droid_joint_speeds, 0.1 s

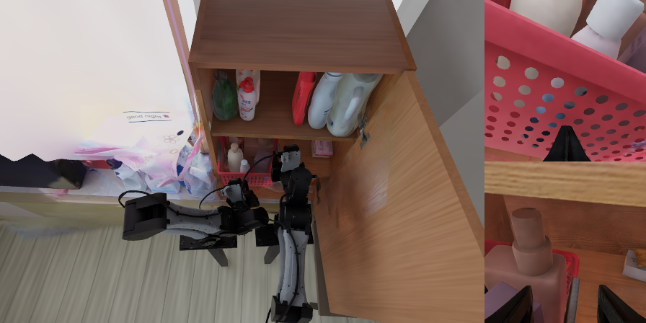R joints -9 10 21 -24 -15 -4, 223 -130 209, 97 11 -21, 12 -99 2, 45. L joints -85 52 6 -2 -70 -73, 171 -5 84, 95 -15 -26, -2 -90 44, 0. Camera -196 11 972, 46 -1 -89, -5 -100 -1

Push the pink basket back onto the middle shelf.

[0.00, 0.00, 0.00, 0.00, 0.00, 0.00, 0.54, 0.09, 0.06, 0.04, 0.07, 0.04, 0.05, 1.00]
